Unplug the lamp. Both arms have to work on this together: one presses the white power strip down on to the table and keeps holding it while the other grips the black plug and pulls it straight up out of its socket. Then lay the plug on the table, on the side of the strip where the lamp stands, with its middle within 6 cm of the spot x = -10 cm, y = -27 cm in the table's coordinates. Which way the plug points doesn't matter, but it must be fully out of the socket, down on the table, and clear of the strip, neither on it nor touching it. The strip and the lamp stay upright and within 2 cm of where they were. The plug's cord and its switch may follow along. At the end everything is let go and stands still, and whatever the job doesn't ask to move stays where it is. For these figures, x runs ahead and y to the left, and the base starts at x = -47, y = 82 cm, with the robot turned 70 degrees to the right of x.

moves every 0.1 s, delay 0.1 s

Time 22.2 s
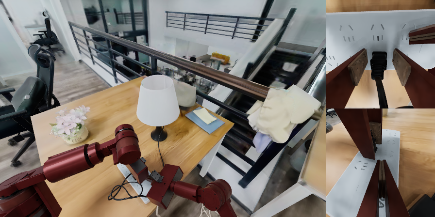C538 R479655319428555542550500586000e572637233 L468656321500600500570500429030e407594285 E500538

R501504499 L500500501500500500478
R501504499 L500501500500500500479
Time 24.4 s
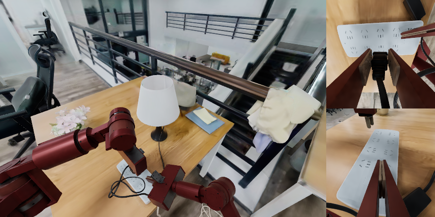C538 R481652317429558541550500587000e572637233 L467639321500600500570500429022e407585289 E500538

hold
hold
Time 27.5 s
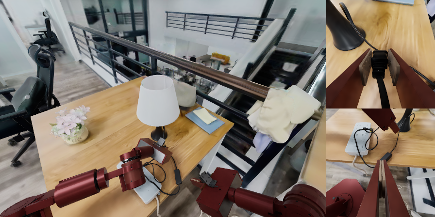C538 R525636308445567550567500574000e588640229 L501652356542567561582501443022e410610274 E500538

L529499490511507491490e502516485
L524499488508507493490e501513487
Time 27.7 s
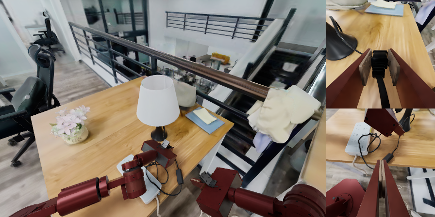C538 R525636308445567550567500574000e588640229 L510651354552556565578500438022e410614270 E500538

L518500489505506495490e501509491
L510501493503503497490e501505495
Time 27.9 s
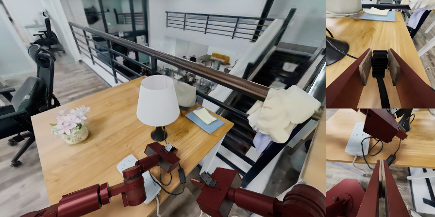C538 R525636308445567550567500574000e588640229 L513651352556552565576500435022e410616269 E500538

L504501497e501502498
hold
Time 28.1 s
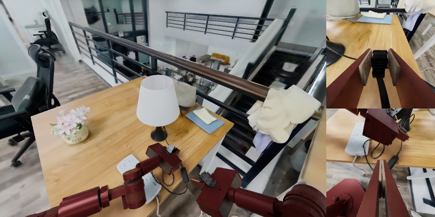C538 R525636308445567550567500574000e588640229 L515651351558550565575500434022e410617268 E500538

hold
hold
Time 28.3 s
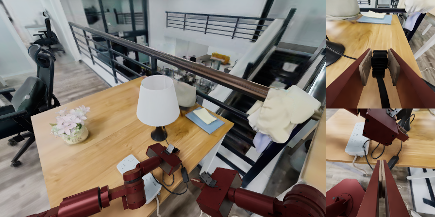C538 R525636308445567550567500574000e588640229 L515651351558550565575500434022e410617267 E500538

hold
L498505498
L495510495
L494512494
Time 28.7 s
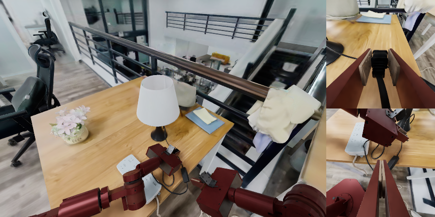C538 R525636308445567550567500574000e588640229 L514652351558549565575500433022e410618267 E500538

L494512494
L496509496
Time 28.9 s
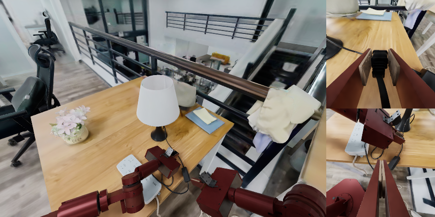C538 R525636308445567550567500574000e588640229 L513655349558550565575500433022e409619265 E500538

L496509496
L495511495
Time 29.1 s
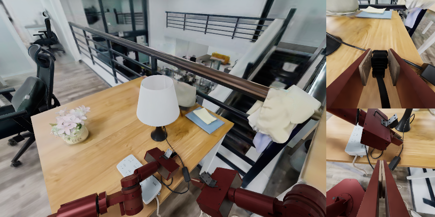C538 R525636308445567550567500574000e588640229 L512657348558550565575500433022e409621264 E500538

L495513495
L497509496
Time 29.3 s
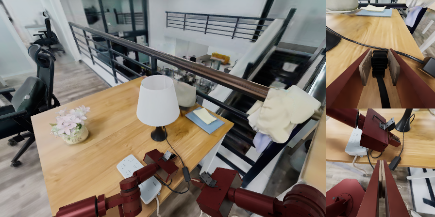C538 R525636308445567550567500574000e588640229 L511659347558549565574500433022e408622262 E500538

L498507498
L499507499e498500501
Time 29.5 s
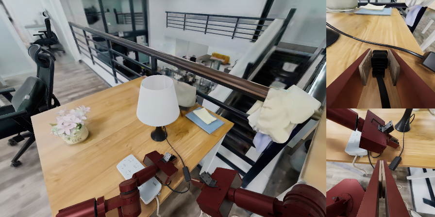C538 R525636308445567550567500574000e588640229 L511660347558549565574500433022e407623262 E500538

L499505499500500500520e498499502
L499501500500500501520
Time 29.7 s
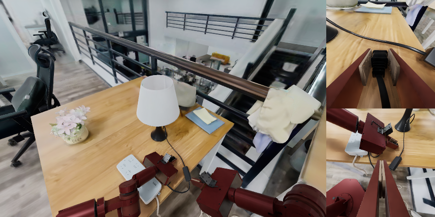C538 R525636308445567550567500574000e588640229 L511662346558549565575499433027e407623261 E500538

L500501500500500501509
hold
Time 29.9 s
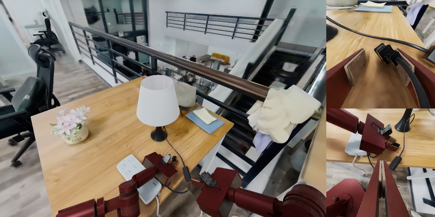C538 R525636308445567550567500574000e588640229 L510662346558550565575500434042e407623262 E500538

hold
hold
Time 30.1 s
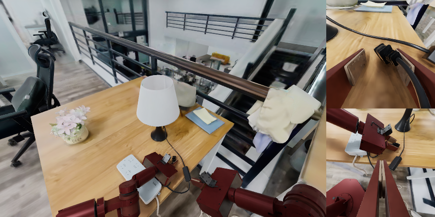C538 R525636308445567550567500574000e588640229 L510662346558550565575500434042e407623262 E500538

L500500500500500500532
L500500500500500500532
